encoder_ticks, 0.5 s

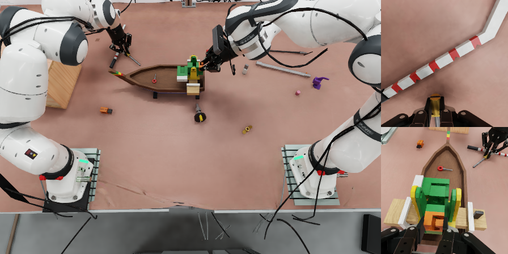R joints 44 12 -2 -129 82 148 -119, 411 -58 170, 1 71 -71, 100 -1 0, 29. L joints -31 46 22 -94 -34 125 -38, 619 340 17, -16 -16 -97, 71 -71 0, 15. Camera -225 8 1027, 37 -1 -93, -2 -100 0
2554,2186,2023,578,2983,3737,699,29,1697,2574,2294,981,1666,3473,1621,15

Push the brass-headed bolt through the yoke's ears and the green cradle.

2554,2186,2023,578,2983,3737,699,0,1685,2508,2316,969,1683,3415,1620,0
